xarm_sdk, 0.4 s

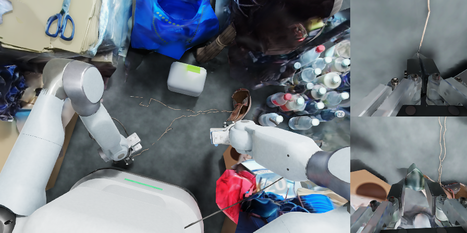R 332 -273 168, 6 2 -100, 94 34 7, 27. L 98 111 31, -24 -6 -97, -60 -78 19, 2. Camera 277 -67 1203, 6 1 -100, 26 -97 0
right.set_servo_cartesian([332.1, -272.8, 168.2, 176.3, 0.1, 109.7])
right.set_gripper_position(227)
left.set_servo_cartesian([97.7, 110.9, 30.6, 168.7, 8.7, -39.5])
left.set_gripper_position(18)

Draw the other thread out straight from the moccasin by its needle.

right.set_servo_cartesian([332.0, -272.6, 168.2, 176.3, 0.1, 109.7])
right.set_gripper_position(0)
left.set_servo_cartesian([127.3, 137.4, 61.3, 166.6, 4.5, -45.5])
left.set_gripper_position(0)
